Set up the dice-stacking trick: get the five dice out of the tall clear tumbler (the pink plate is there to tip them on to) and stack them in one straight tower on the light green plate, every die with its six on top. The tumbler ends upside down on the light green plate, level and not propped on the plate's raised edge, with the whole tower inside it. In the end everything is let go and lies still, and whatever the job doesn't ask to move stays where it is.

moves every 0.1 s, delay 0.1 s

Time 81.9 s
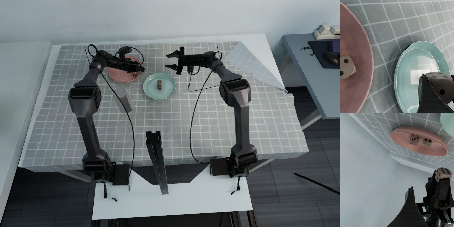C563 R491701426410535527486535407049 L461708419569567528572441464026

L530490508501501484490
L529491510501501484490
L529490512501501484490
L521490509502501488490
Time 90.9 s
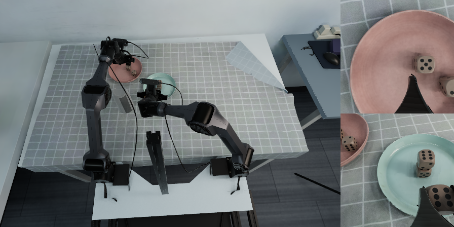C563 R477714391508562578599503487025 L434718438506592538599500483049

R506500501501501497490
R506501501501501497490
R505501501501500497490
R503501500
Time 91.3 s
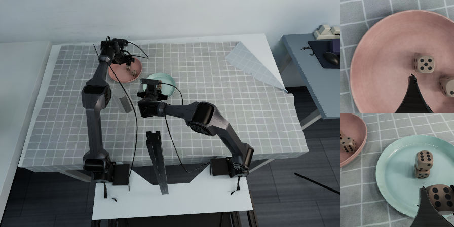C563 R478714391510561578599502486025 L434718438506592538599500483049

R502501500
hold
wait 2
R502500515
R504500530
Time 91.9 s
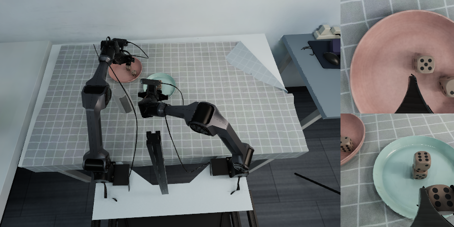C563 R478715391511561579599500487025 L434718438506592538599500483049

R504499531
R503498536 L501515505
R501498539500498503490 L502529509501500499500
R499498530500498503490 L502528509
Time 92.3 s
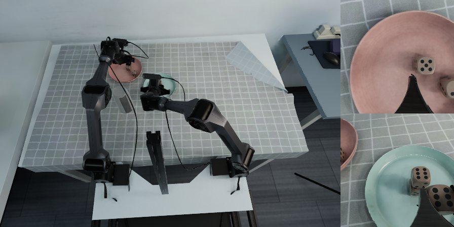C563 R481716401513561579599498486025 L434719439506592538599500483049

R500500528500498503490 L502528509
R499503526 L503525508
R496504519500498503490 L503521509
R496504511 L503516509
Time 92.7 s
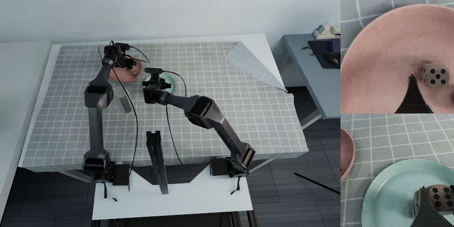C563 R482717410512560579599498487025 L434729441506592538599500483049

R495502505500499503490 L502508507
R493501503501499503490 L502502504
R494500503501499504490 L502499503
R494500502501499504490 L502498502
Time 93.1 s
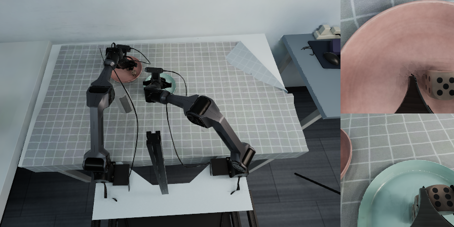C563 R483719411512561579599497487025 L434732442506593537599500483049

R494500502500499504490 L502498502
R495500502 L502498502
R496500501 L501498502501501500460
R496500501 L501499501500501500460
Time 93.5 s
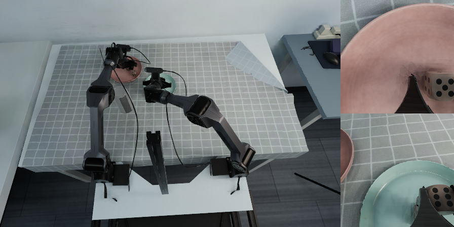C563 R482719412511560579599498487025 L434732443506592538599500483042

R496500501 L501500500500501500465
R497500501 L501501500500500500475
R498500501 L501501499500500500475
L500501499500500500475
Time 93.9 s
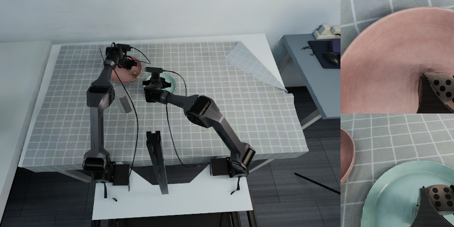C563 R482719412510560579599499488025 L434731443506592539598501483026

R499500500500501500508 L499486498500499500490
L499471496501498500490
L499469496
R502500499500501500524 L499460493504496500490
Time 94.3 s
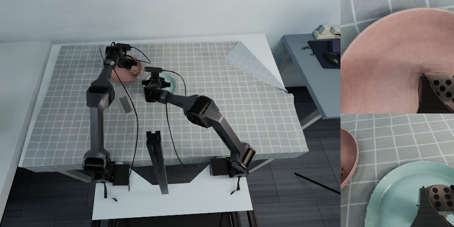C563 R481719412509560579599500488026 L435729443507592539599500483026

R502500499500501500524 L499456490505494500490
R502500499500501499514 L499454486505493500490
R502500499 L499467492504495500490
R501493491 L498468491505495500490
